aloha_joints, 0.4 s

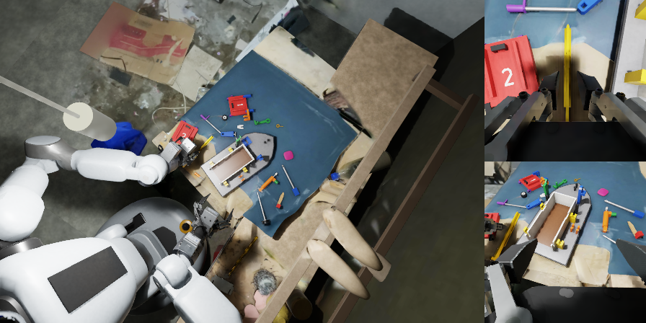R joints 21 55 -98 132 94 15 71, 390 -16 171, 71 29 -64, 37 -93 0, 98. L joints 58 -49 7 -116 -84 31 -70, 420 231 28, 51 11 -85, 19 -98 -1, 25. Camera 463 -40 1087, 8 11 -99, 81 -59 0
[1.004, -0.848, 0.127, -2.016, -1.475, 0.546, -1.214, 0.26, 0.363, 0.957, -1.715, 2.311, 1.637, 0.268, 1.235, 1.00]

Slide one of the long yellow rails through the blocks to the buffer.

[0.944, -0.802, 0.216, -1.988, -1.496, 0.477, -1.192, 0.25, 0.363, 0.957, -1.715, 2.311, 1.637, 0.268, 1.235, 1.00]
